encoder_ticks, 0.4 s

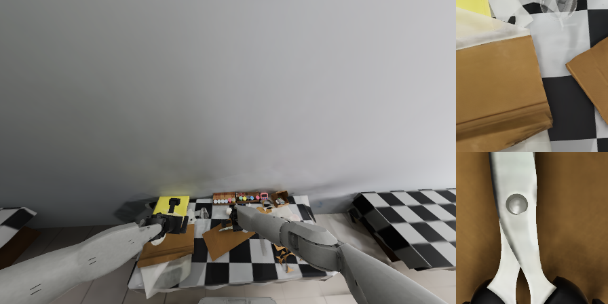R joints -42 -10 90 44 8 -29 44, 519 -1 25, 2 -1 -100, 99 16 2, 58. L joints 15 77 -52 -126 102 27 -50, 410 305 363, 42 -2 -91, -7 -100 -1, 89. Torso joints -329. Base. Camera 156 60 1021, 77 0 -64, 0 -100 0
1575,1936,3076,2552,2141,1720,2551,58,2215,2920,1462,612,3214,2358,1483,89,-329,0,0,2048

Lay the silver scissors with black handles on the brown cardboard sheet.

1578,1936,3083,2552,2136,1720,2552,17,2215,2920,1462,612,3214,2358,1483,90,-329,0,0,2048
